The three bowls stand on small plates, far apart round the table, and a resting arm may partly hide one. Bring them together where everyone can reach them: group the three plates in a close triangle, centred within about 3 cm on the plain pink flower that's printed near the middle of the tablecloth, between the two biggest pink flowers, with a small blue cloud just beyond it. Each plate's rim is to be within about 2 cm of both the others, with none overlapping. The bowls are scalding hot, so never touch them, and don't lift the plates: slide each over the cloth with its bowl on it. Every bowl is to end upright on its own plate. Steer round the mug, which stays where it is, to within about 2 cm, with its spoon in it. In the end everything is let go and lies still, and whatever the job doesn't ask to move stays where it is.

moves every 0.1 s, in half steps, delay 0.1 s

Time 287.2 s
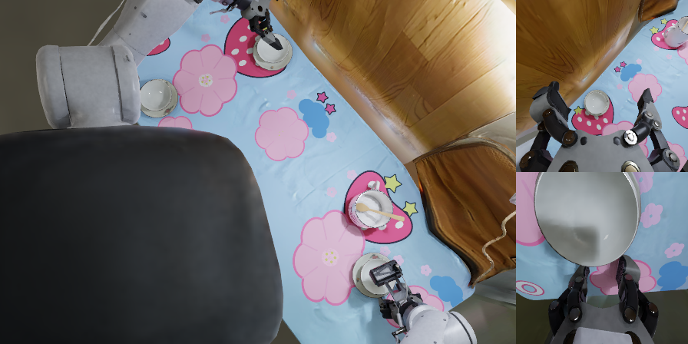C580 R586758214492598519591500541051e535652169 L520706371579560486481501402121e416688328

R435500550499480502500
R430498546499490502500
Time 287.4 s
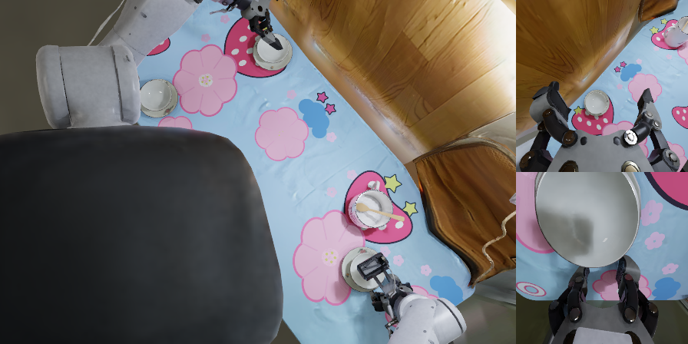C580 R580758219490598517587500549051e536650169 L520706371579560486481501402121e416688328

R427498541e506476496
R426498538501502503500e506476496
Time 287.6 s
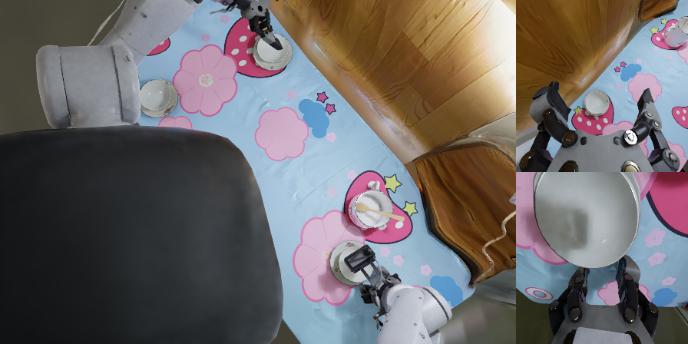C580 R573758223489598517586501551051e536649168 L520706371579560486481501402121e416688328

R428498531499504502500
R427498534499510502500
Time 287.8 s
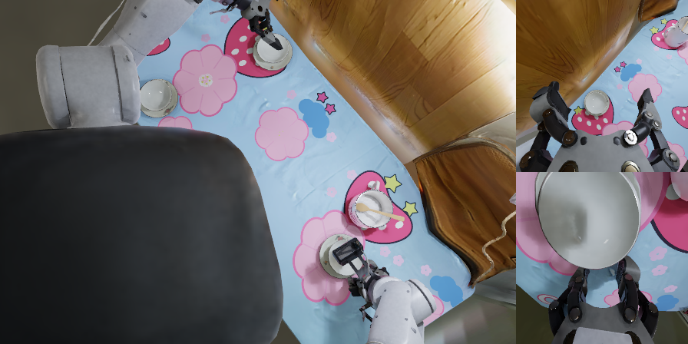C580 R566758227489598517587501550051e536647168 L520706371579560486481501402121e416688328

R426498536499516504500
R428498545501518503500
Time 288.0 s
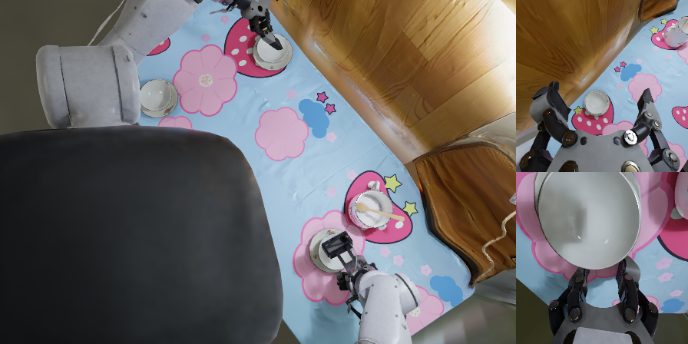C580 R559758230490598517589502545051e536647167 L520706371579560486481501402121e416688328

R430500546501520503500
R430500550501520504500
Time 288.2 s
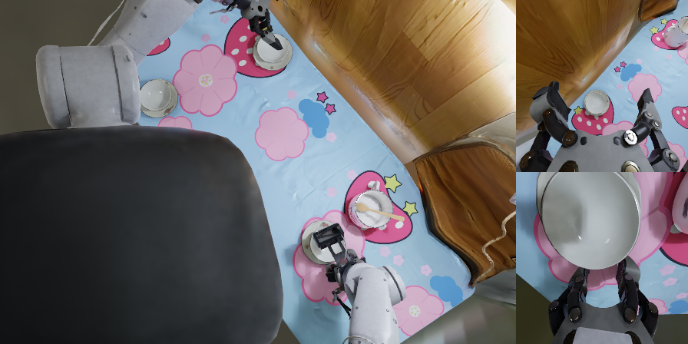C580 R553758234491598517593501538051e536647167 L520706371579560486481501402121e416688328

R434500558501520504500
R440498566501516503500
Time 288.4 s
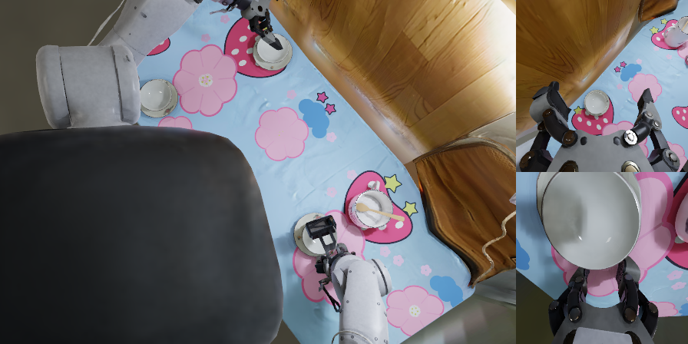C580 R546758239492598518596502529051e536649168 L520706371579560486481501402121e416688328

R445498570501514503500e495536532
R451500574503512503500e493538540
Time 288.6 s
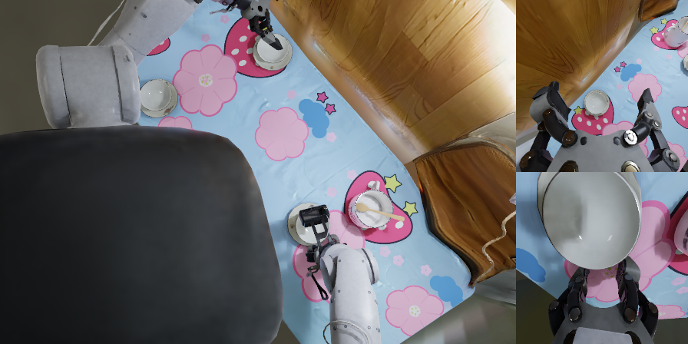C580 R543758243493598518597502524051e536650171 L520706371579560486481501402121e416688328

R454500579502510505500
R465500579501506504500
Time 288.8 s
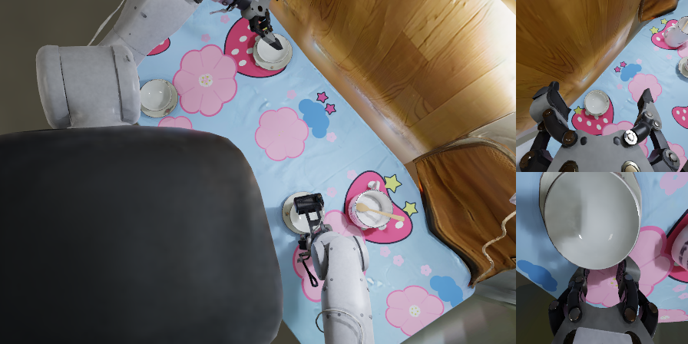C580 R537758252493598519598503519051e535655175 L520706371579560486481501402121e416688328

R472500583501504503500
R476500583
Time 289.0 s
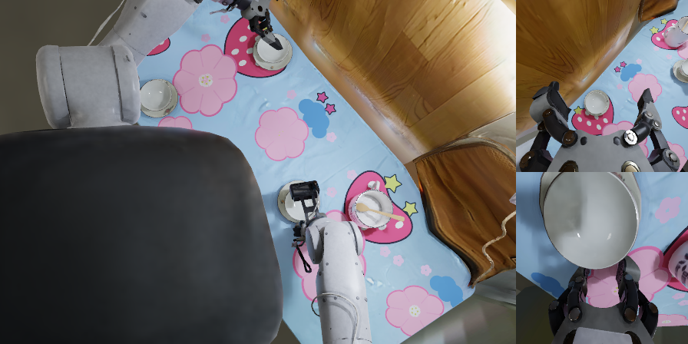C580 R534758260493598519599504516051e535657182 L520706371579560486481501402121e416688328

R476500583e484530566
R480500584502496501500e479530567
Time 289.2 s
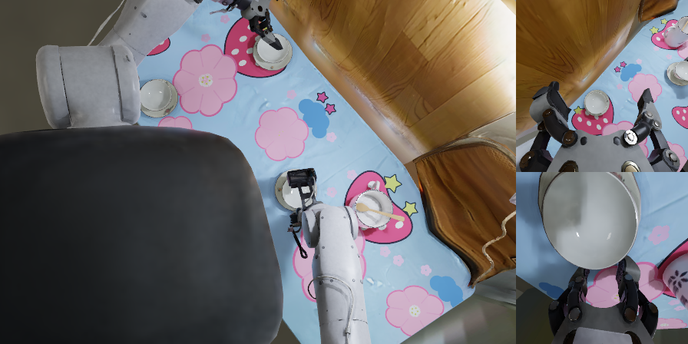C580 R533758266493598519599504516051e534658187 L520706371579560486481501402121e416688328

R482500585501494503500
R483498581501492503500
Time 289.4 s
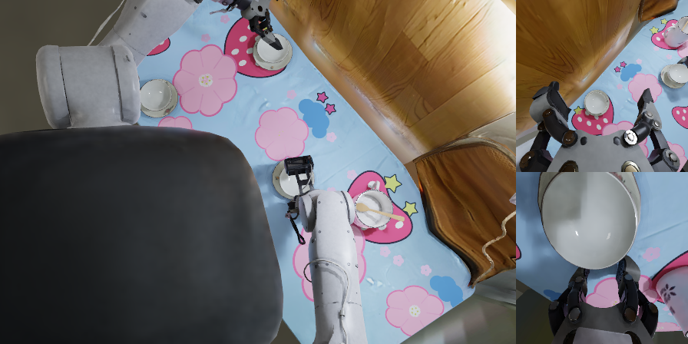C580 R531758276492598519598504517051e532661195 L520706371579560486481501402121e416688328

R487498576502492501500
R490500556
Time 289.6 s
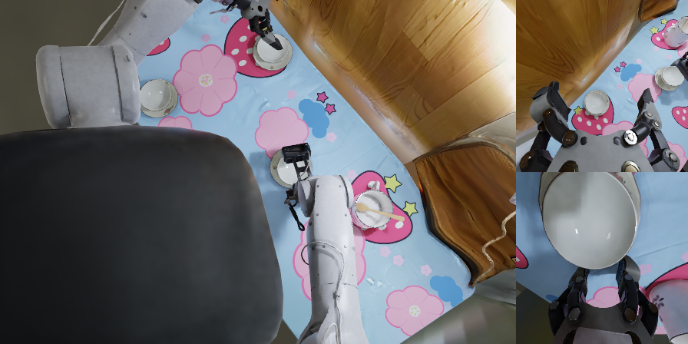C580 R530757281491598519598505520051e530662201 L520706371579560486481501402121e416688328

R492500537499496502500
R494500519
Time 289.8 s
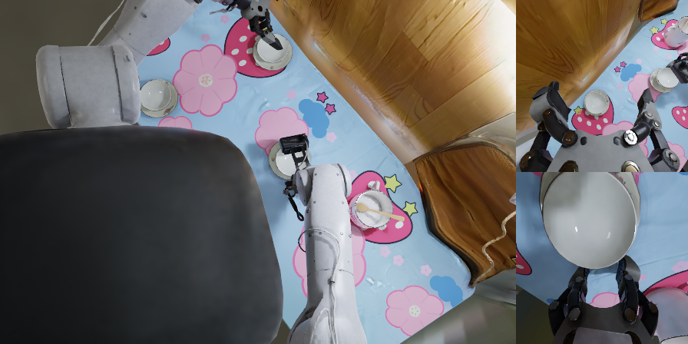C580 R530757288491598519597505522051e528662207 L520706371579560486481501402121e416688328

R495500509
R495500502
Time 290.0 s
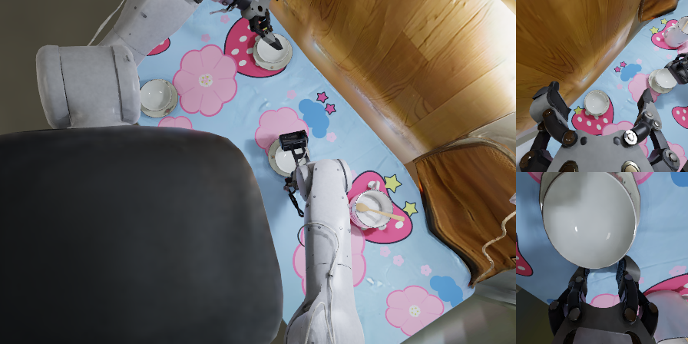C580 R529757289491598518597505523051e527662209 L520706371579560486481501402121e416688328

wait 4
R500500494 L498500495496498505500
R501498485 L492498491494496511500
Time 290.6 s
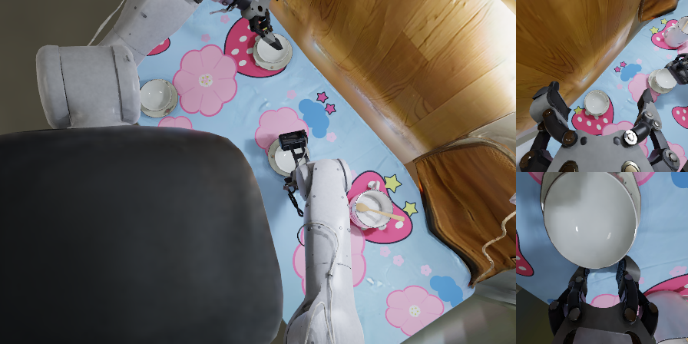C580 R529757289490598518597505523051e527662209 L520706371579560486482500402121e415687328

R507492473 L479500480491490520500e457462532
R513486467 L470504471486484529500e448450541
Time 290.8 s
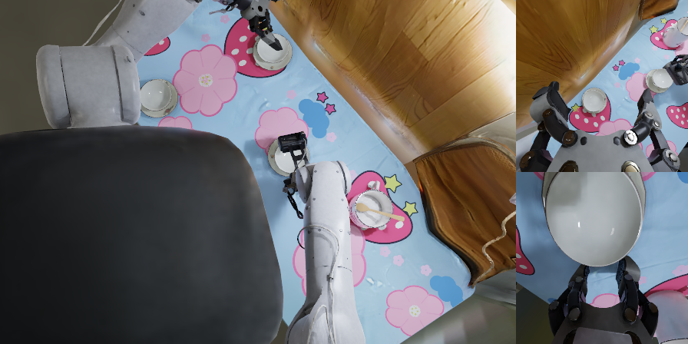C580 R528757288490598518597506523051e528662208 L519706370577562486483498401121e415687329

R517470462 L441528461488486542490
R515456461 L422544457490484547490
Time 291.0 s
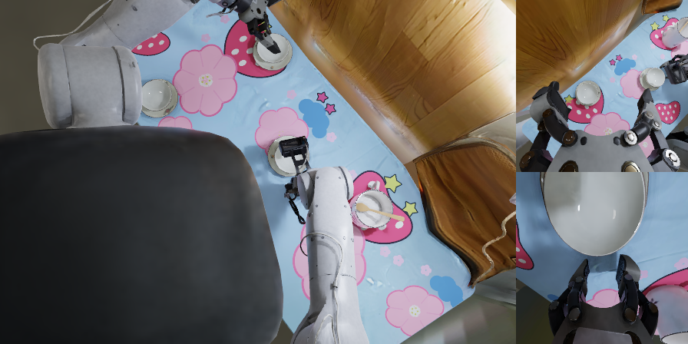C580 R529755284490598518597506523051e530661203 L514707366569572487493489401119e408681333

R510438463499492497500 L408558460499492540486e435450499
R503430465496484499500 L402568465506500532491e421440490
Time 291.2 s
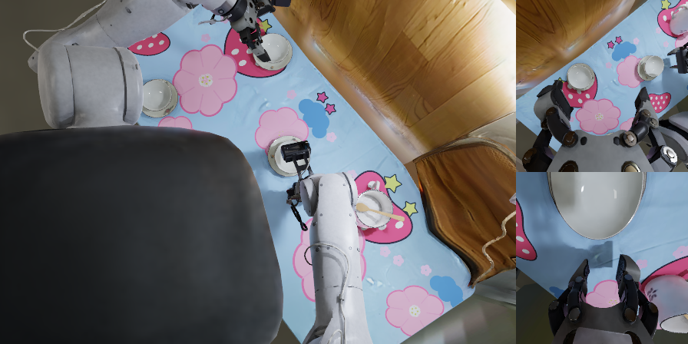C580 R530751280489598518597506524051e532658199 L506711362557581489500486401110e404677334

R511438461500496500500e517478449 L389574473512508527489
R524452455503512499500e514488435 L390570475512514521492
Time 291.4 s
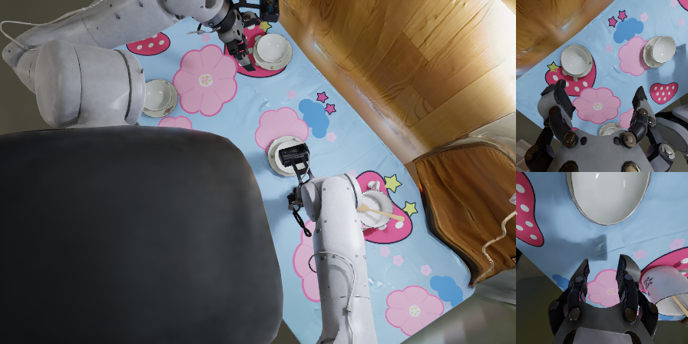C580 R530744277489598516596507528051e535655195 L495718359548587491500490401103e396672332

R524474462503512499500 L386562480511516517489e429442446
R519484475503506499500 L382554481513520513492e433438437
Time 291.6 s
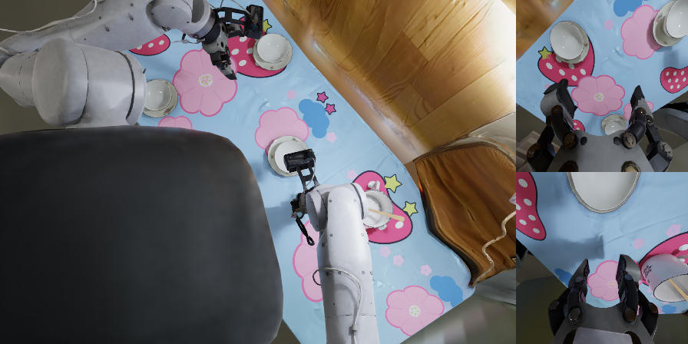C580 R532740273489598517597506524051e536654189 L484725357542590493495495400097e389667326

R513492487 L372544486511522510490
R508496496 L373536488510522508493
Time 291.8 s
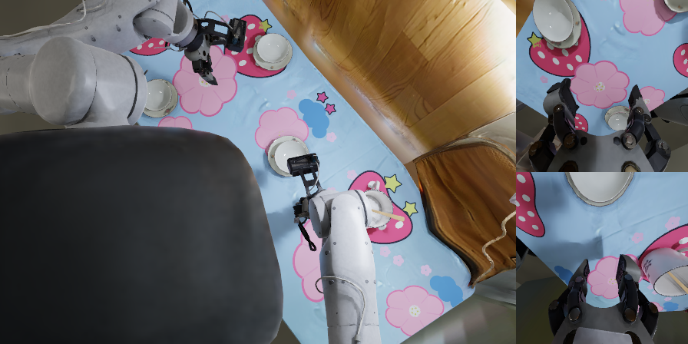C580 R533739270490598518597506523051e536653186 L472730356538592494486499401090e382661319

L370526496510522508491
L368520495506524506494e463428441
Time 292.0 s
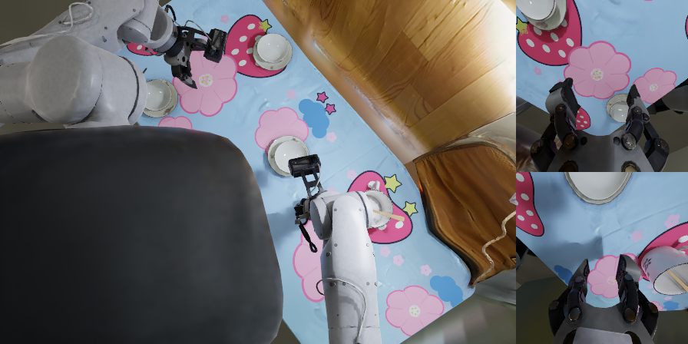C580 R533739270490598518597506522051e536653186 L462733355536593494478503402086e379658312

L368518502505522504500e462388483
L360518501502522507500
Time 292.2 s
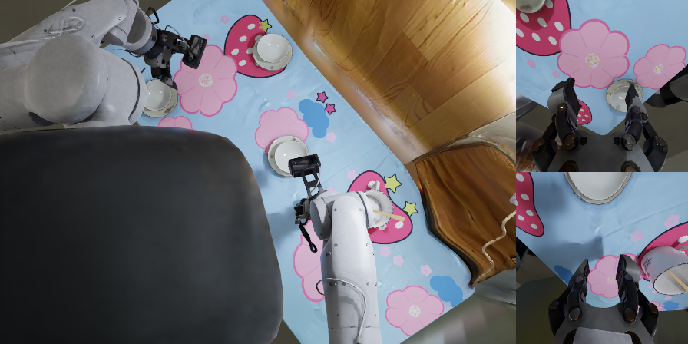C580 R533739270490598518597506522051e536653186 L450735355535593494469505405081e375652306

L359526505497522508500
L364534509496520507500e492414542
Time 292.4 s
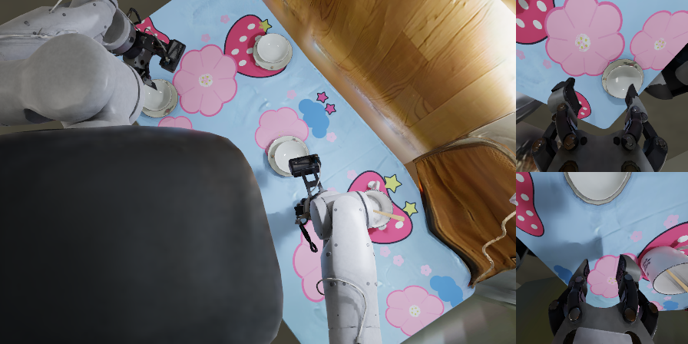C580 R533738270490598518597506522051e536653186 L434737355534594491458506409081e372639306

L394546508493514508500e500440563
L411554501488510511500
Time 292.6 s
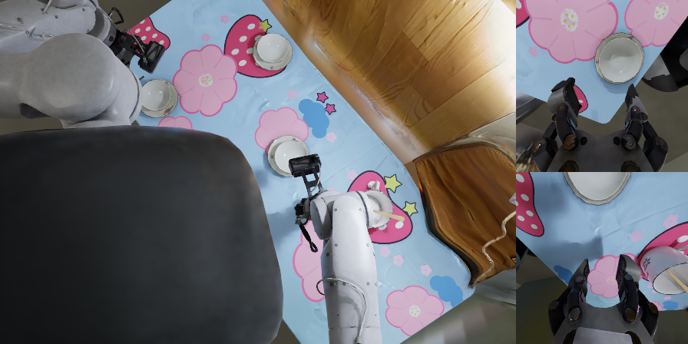C580 R534738270490598518597506522051e536653186 L425740357533594489454506412081e371633308

L453544503492506506500
L473532504494502504500
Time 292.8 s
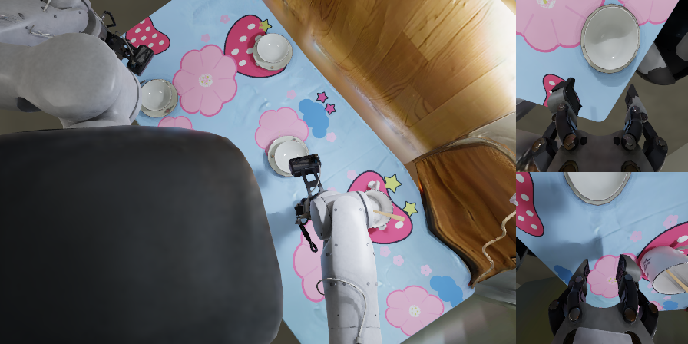C580 R534738270490598518597506522051e536653186 L414746357528594483450500413081e372630315

L496516501
L498506499
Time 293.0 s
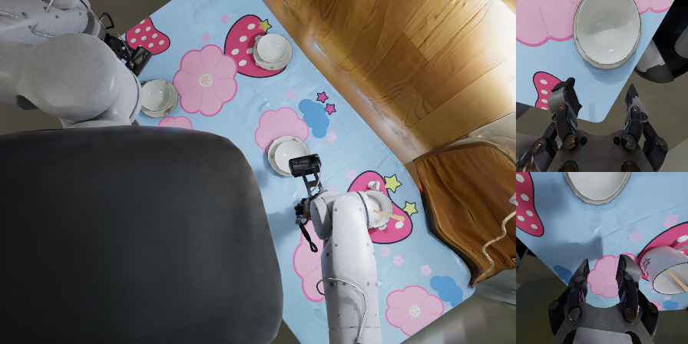C580 R534738270490598518597506522051e536653186 L412749357527594482450498414081e373631317

hold
hold
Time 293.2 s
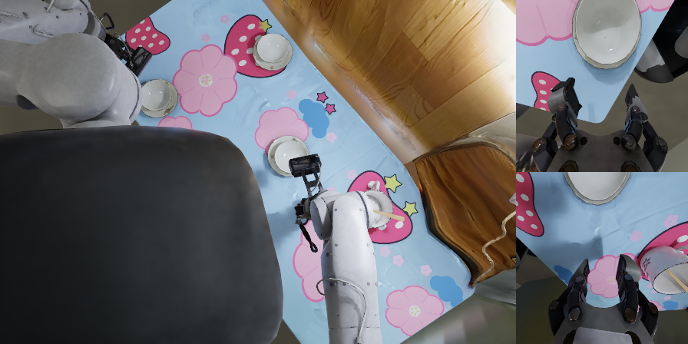C580 R534738270490598518597505522051e536653186 L412749357527594481450498414081e373632318

hold
L500510500
L500522500
L505544498
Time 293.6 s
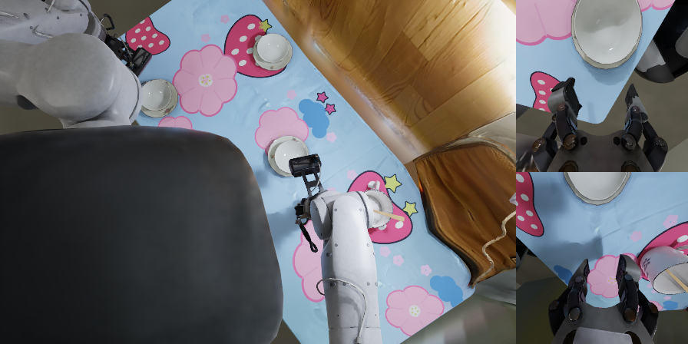C580 R534738270490598518597505522051e536653186 L412750357527594482450498414081e373633318

L508560494502498501500
L519548487
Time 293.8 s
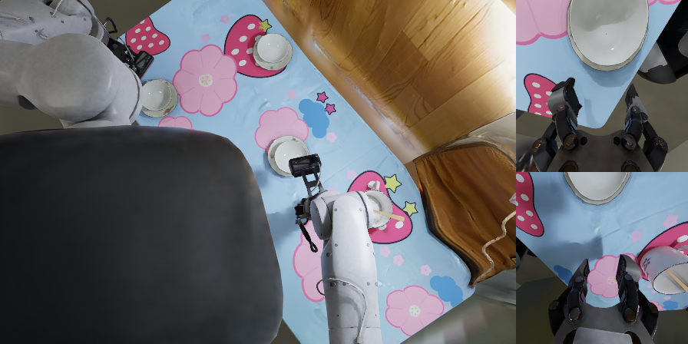C580 R534738270490598518597505522051e536653186 L412755357527595482450498414081e373636319

L529530484
L530514485e504506508
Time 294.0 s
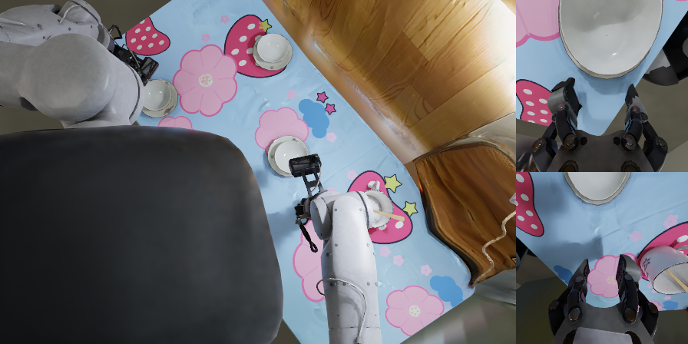C580 R534738270490598518597505522051e536653186 L414760356527595483450498413081e374639319

L531504483e502498511
L532500486
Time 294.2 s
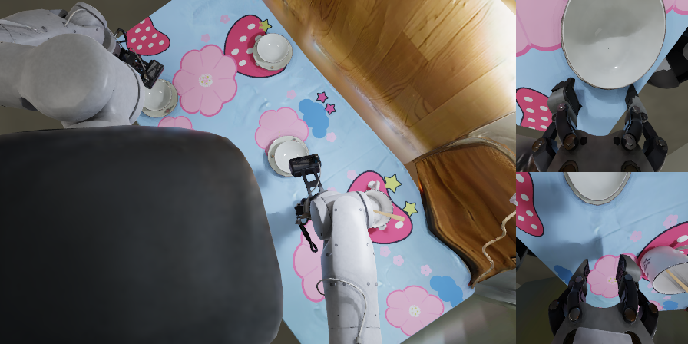C580 R534738270490598518597505522051e536653186 L417761355527595483451499413081e374640319

L537500489498502499500
L557498488499504497500
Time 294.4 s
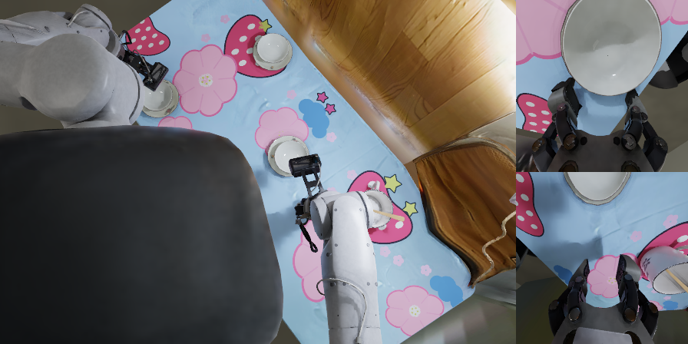C580 R534738270490598518597505522051e536653186 L420761353527595483450498413081e374641320

L570498486499506497500e510508527
L585498480498504495500e513508536
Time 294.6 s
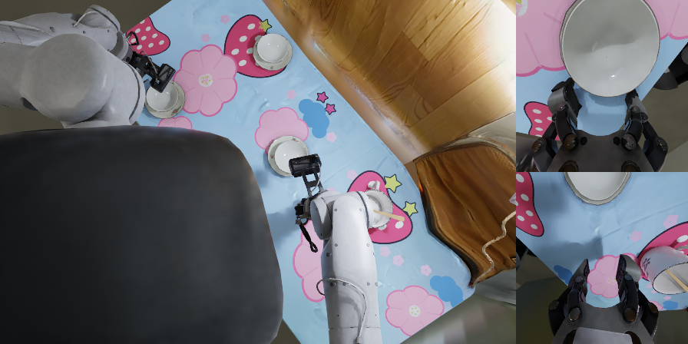C580 R534738270490598518597505522051e536653186 L426761352527595482449498414081e375643321

L581500479499506497500
L584500478
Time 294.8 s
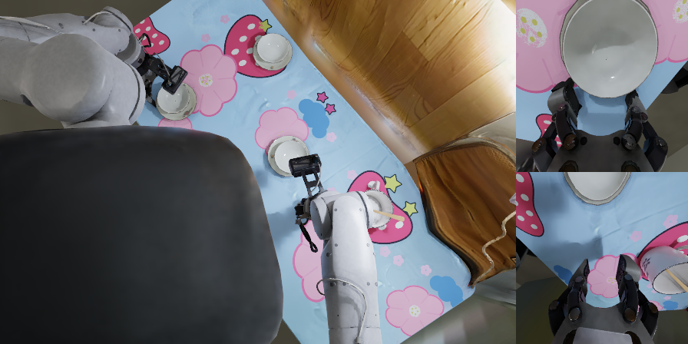C580 R534738270490598518597505522051e536653186 L434761351527594481448498415081e377644324

L588498477497504497500e522520541
L590496478e526512553
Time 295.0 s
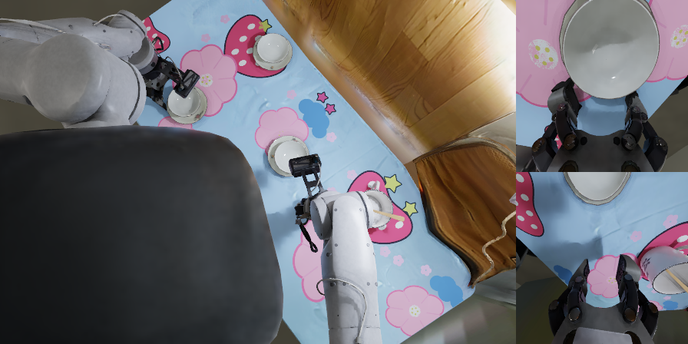C580 R534738270490598518597505522051e536653186 L442761349527594481447498415081e378647326

L584498478
L584498476
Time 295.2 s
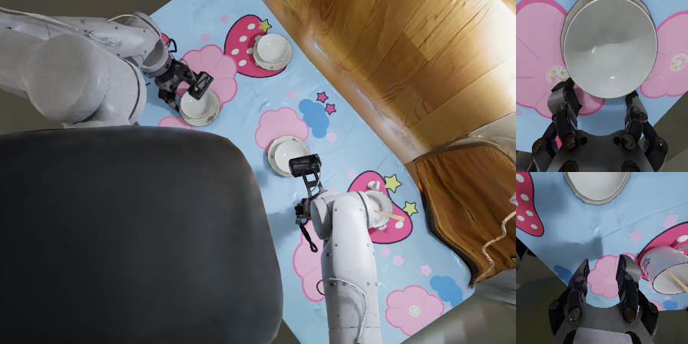C580 R534738270490598518597505522051e536653186 L450761347527594480447497415081e381649331

L586498476e533530539
L588498477e540526545
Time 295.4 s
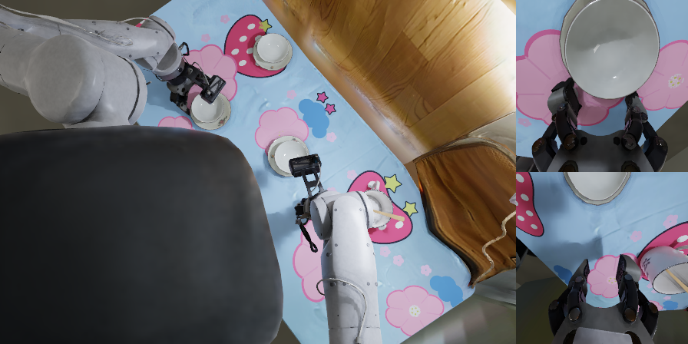C580 R534738270490598518597505522051e536653186 L458761345527594480447497415081e384652334

L582498475
L585496474
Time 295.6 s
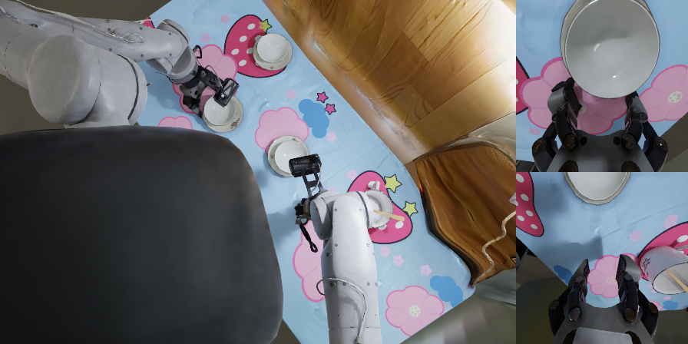C580 R534738270490598518597505522051e536653186 L465761343527594480447497415081e387654337

L587496475
L584496476
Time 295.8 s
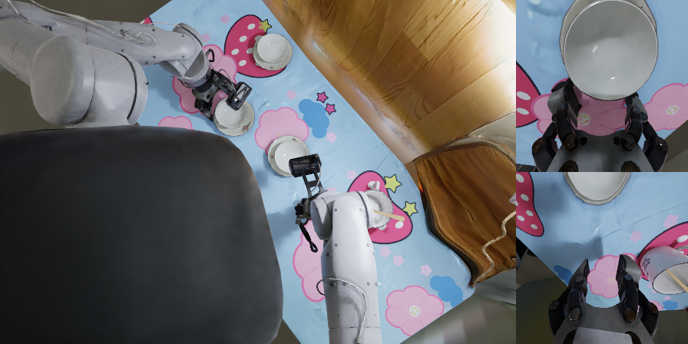C580 R534738270490598518597505522051e536653186 L472761341527594480447497415081e391659339

L580498476500502500500
L558498484
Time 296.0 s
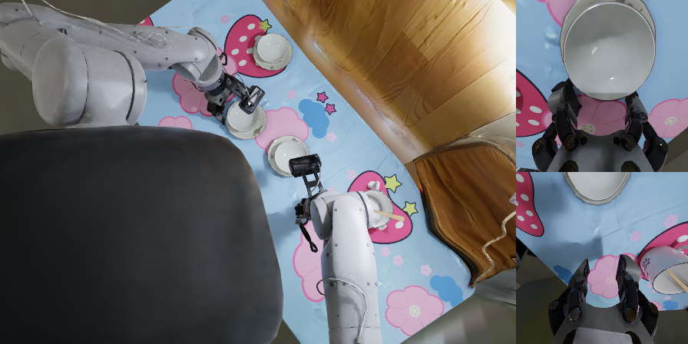C580 R534738270490598518597505522051e536653186 L483761338527594480446497416081e396665341

L540496488
L516500495
